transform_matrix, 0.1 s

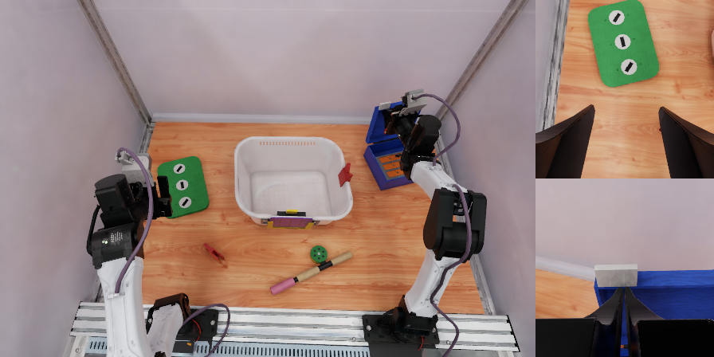R 615 -302 216, 96 26 -2, 26 -96 -1, 0. L 264 357 263, 82 6 -57, 7 -100 0, 64. Camera -89 48 970, 51 3 -86, 3 -100 -1
right matrix: 0.025 0.264 0.964 0.615 0.000 -0.965 0.264 -0.302 1.000 -0.006 -0.024 0.216; gripper: 0.000
left matrix: 0.570 0.065 0.819 0.264 0.034 -0.998 0.056 0.357 0.821 -0.004 -0.571 0.263; gripper: 0.064

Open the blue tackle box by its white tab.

right matrix: 0.002 0.269 0.963 0.592 0.001 -0.963 0.269 -0.309 1.000 0.001 -0.002 0.221
left gripper: 0.065
